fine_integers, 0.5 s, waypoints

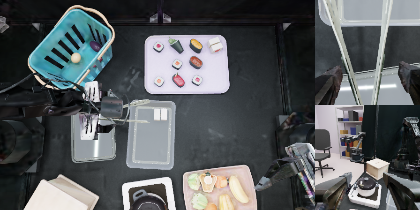R -108 -197 300, -37 93 0, 93 37 3, 55. L 80 141 92, 0 -46 -89, -100 1 0, 53. Camera -4 -1 707, 18 1 -98, 1 -100 -1
-10830,-19690,29976,-9039,-13804,-9449,5520,8030,14101,9178,19480,-19620,4704,5336

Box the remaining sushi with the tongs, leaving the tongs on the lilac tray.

-10822,-19693,29989,-9053,-13794,-9434,5520,8659,13873,6097,19865,-19632,4600,5480
